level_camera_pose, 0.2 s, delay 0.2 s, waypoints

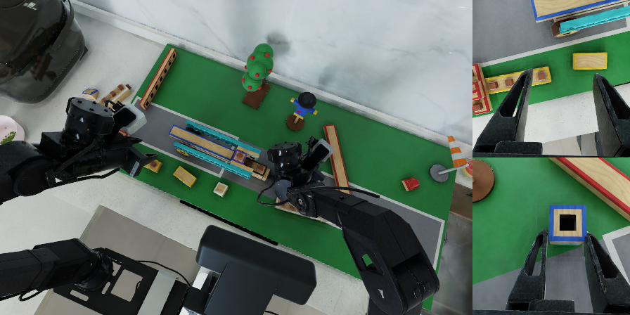R 209 676 193, 52 67 54, 72 0 -69, 31. L -208 538 184, 33 85 41, 79 0 -62, 49. Camera 740, 0 96 29, 100 0 0
R552669298552567554572500431031 L448635296533585541579500438049

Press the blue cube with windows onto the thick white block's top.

R553669298552567553572499431000
